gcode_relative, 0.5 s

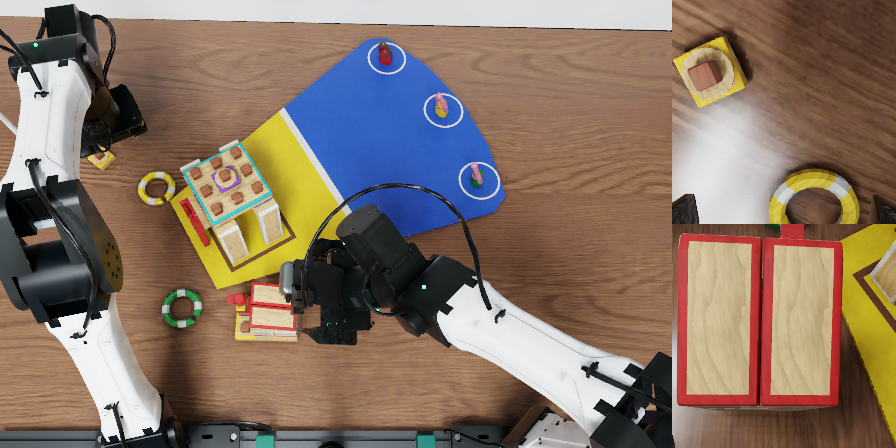R 204 56 112, 7 67 -74, 99 2 10, 91. L 455 360 100, 15 8 -99, 46 -89 -1, 58. Camera 15 40 893, 36 -3 -93, 0 -100 3

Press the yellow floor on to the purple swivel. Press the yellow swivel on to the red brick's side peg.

T1 G91 G1 X-1.0 Y4.4 Z-0.8 A0.2 B-0.3 C-0.5 S91.4
T2 G91 G1 X9.8 Y26.3 Z-18.7 A1.1 B-3.3 C12.2 S59.5
